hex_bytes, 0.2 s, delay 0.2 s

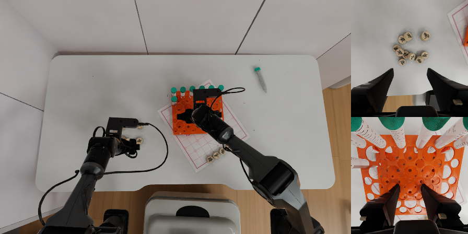R 89 878 200, 1 97 23, 100 -2 4, 49. L -203 846 78, 0 99 12, 100 0 -5, 81. Camera 938, 0 98 22, 100 0 0

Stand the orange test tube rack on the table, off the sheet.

7E08EC7528137E37BEEFA800800800800800800319
